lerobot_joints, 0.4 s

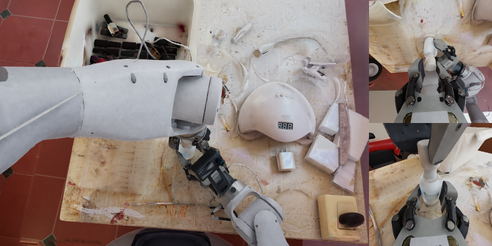R joints -112 -81 75 -111 -90 -30 7, 377 8 50, 68 73 -11, 73 -68 0, 47. L joints -32 -89 42 -92 -85 41 -36, 373 6 129, 0 0 -100, -7 -100 0, 28. Camera 169 -5 853, 32 3 -95, 8 -100 0
{"right_j1.pos": -112.2, "right_j2.pos": -80.8, "right_j3.pos": 75.2, "right_j4.pos": -111.4, "right_j5.pos": -89.6, "right_j6.pos": -29.6, "right_j7.pos": 7.1, "right_grip.pos": 37, "left_j1.pos": -32.2, "left_j2.pos": -88.7, "left_j3.pos": 42.3, "left_j4.pos": -92.0, "left_j5.pos": -85.4, "left_j6.pos": 40.7, "left_j7.pos": -35.8, "left_grip.pos": 22}

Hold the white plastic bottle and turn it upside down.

{"right_j1.pos": -112.2, "right_j2.pos": -80.8, "right_j3.pos": 75.2, "right_j4.pos": -111.4, "right_j5.pos": -89.6, "right_j6.pos": -29.6, "right_j7.pos": 7.1, "right_grip.pos": 1, "left_j1.pos": -31.3, "left_j2.pos": -89.4, "left_j3.pos": 42.8, "left_j4.pos": -91.7, "left_j5.pos": -85.6, "left_j6.pos": 40.2, "left_j7.pos": -34.7, "left_grip.pos": 0}
